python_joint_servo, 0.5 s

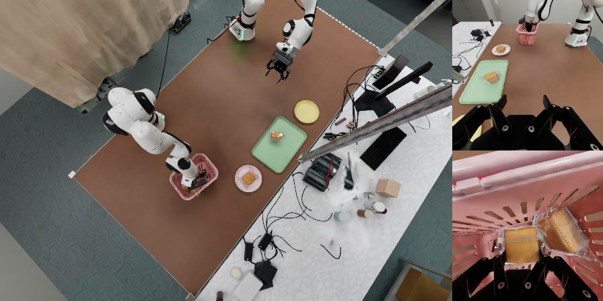R joints -13 21 -1 -140 -26 174 36, 513 -618 26, 19 -10 -98, -39 -92 2, 70. L joints 60 50 -91 -134 27 151 47, 475 174 274, 1 -67 -74, -100 -2 1, 89. Camera 724 -554 1405, -14 16 -98, 75 66 0
right.servo_j([-0.230, 0.371, -0.010, -2.451, -0.456, 3.030, 0.628])
right.gripper.move(0.070)
left.servo_j([1.048, 0.878, -1.583, -2.330, 0.463, 2.638, 0.812])
left.gripper.move(0.089)

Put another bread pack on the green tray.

right.servo_j([-0.298, 0.221, 0.079, -2.525, -0.409, 2.962, 0.595])
right.gripper.move(0.030)
